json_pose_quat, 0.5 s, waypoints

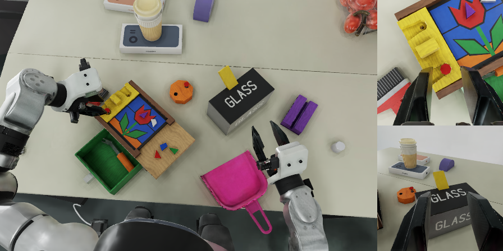R 288 -140 181, 89 46 -5, 46 -89 4, 33. L 309 219 119, 26 -49 -83, -89 -46 0, 26. Camera 70 -22 728, 34 6 -94, 16 -99 0
{"right": {"position": [0.288, -0.140, 0.181], "rotation": [0.150, -0.701, -0.183, -0.673], "gripper": 0.033}, "left": {"position": [0.309, 0.219, 0.119], "rotation": [0.150, 0.819, -0.497, 0.247], "gripper": 0.026}}

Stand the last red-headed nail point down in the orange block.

{"right": {"rotation": [0.150, -0.700, -0.184, -0.674], "gripper": 0.034}, "left": {"position": [0.311, 0.218, 0.093], "rotation": [0.150, 0.819, -0.498, 0.244], "gripper": 0.023}}
